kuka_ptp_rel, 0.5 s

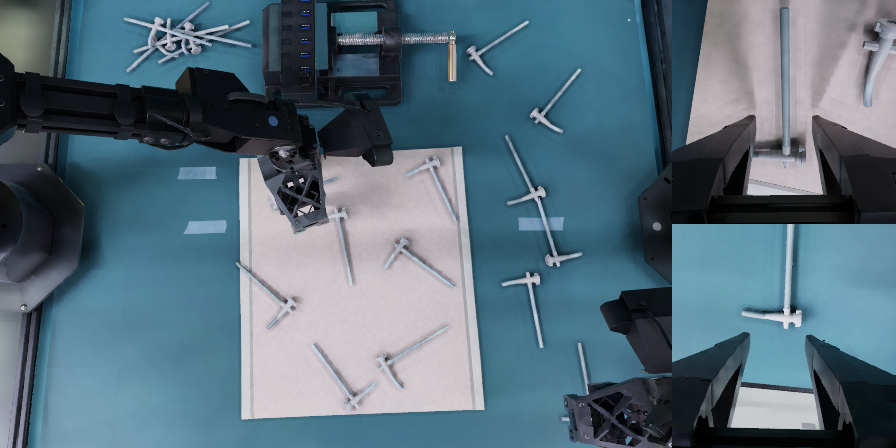R joints 50 -6 37 0 59 134, -213 -281 93, 0 0 -100, 9 -100 0, 31. L joints 10 19 17 -1 54 -10, 62 83 24, 0 3 -100, -94 -33 0, 30. Camera -159 4 784, 22 3 -97, 0 -100 -3

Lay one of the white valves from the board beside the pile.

R: GRIP(30.4)
L: PTP_REL {A1 -0.01, A2 1.01, A3 0.26, A4 -0.01, A5 -1.27, A6 -0.01}
L: GRIP(29.5)
